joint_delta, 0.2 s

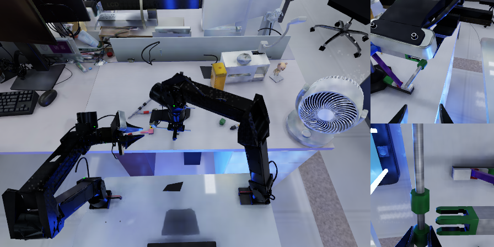R joints 54 112 103 -77 3 -29, 235 1 136, 4 1 -100, 99 -12 4, 13. L joints 2 54 27 -23 69 50, 201 141 169, 23 -93 -27, -97 -24 0, 28. Camera -195 -25 835, 54 0 -84, -3 -100 -1

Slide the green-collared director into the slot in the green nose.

R496503506496500495487 L500500500500500500501
